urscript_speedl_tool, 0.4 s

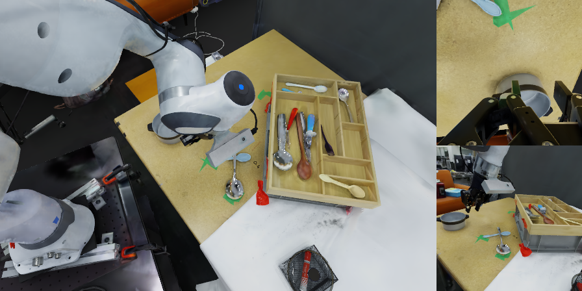R -70 642 366, -32 92 21, -78 -12 -61, 44. Camera 791, 0 88 47, 100 0 0

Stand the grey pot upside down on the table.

speedl(in_tool([-0.188, -0.119, 0.154, -0.03, -0.20, -0.53]), a=5)
rq_move(130)
